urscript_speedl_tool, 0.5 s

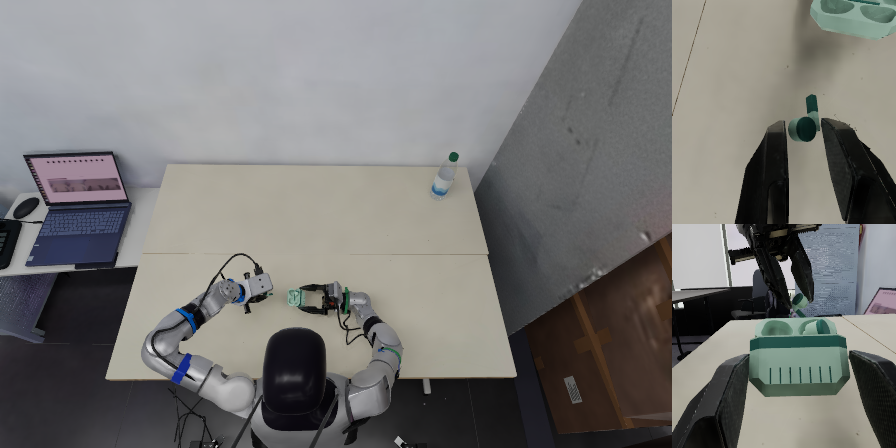R -75 1053 388, -99 -16 -1, -1 1 100, 53. L -185 1027 393, 47 82 32, 31 19 -93, 18. Camera 1150, 2 85 52, 100 -2 0

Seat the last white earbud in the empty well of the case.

speedl(in_tool([0.000, 0.000, 0.000, 0.00, 0.00, 0.00]), a=5) # right
rq_move(216) # right
speedl(in_tool([0.096, 0.041, -0.014, -0.05, -0.41, 0.35]), a=5) # left
rq_move(255) # left
